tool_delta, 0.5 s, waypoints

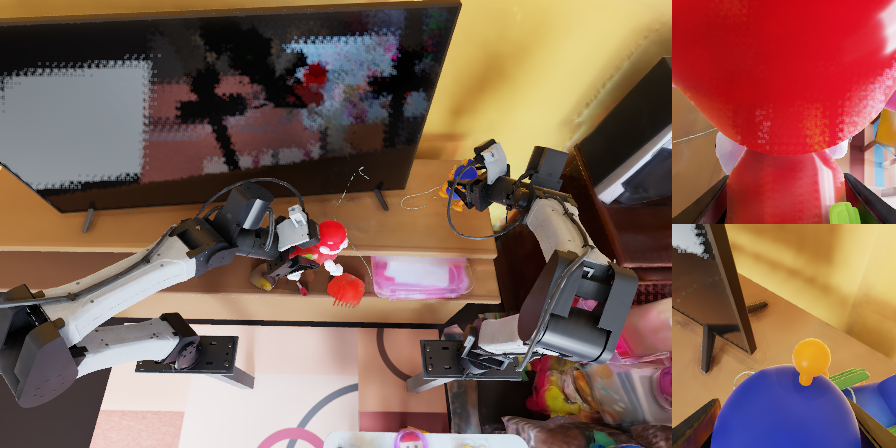R 295 698 493, -54 52 66, 78 3 62, 58. L -43 701 308, 76 63 12, 16 -2 -99, 54. Camera 1015, 1 88 47, 100 -1 0

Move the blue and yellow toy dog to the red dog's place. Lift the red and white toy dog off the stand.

R500497501501501499493 L501500500500500500494
